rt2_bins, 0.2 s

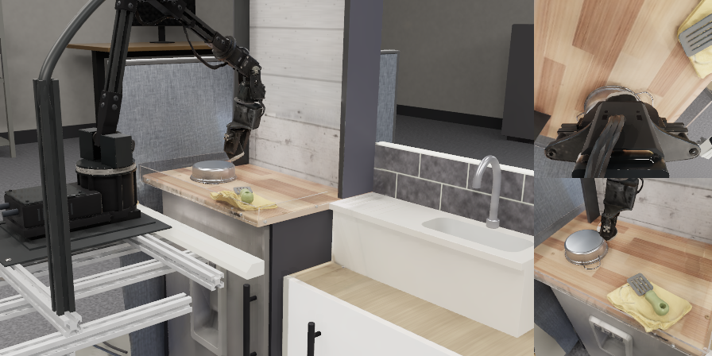R 305 64 73, -8 20 -98, -90 -43 -1, 27. Camera -426 -921 322, 62 75 -25, 77 -64 1

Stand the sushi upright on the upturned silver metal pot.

0 127 139 127 153 140 129 194
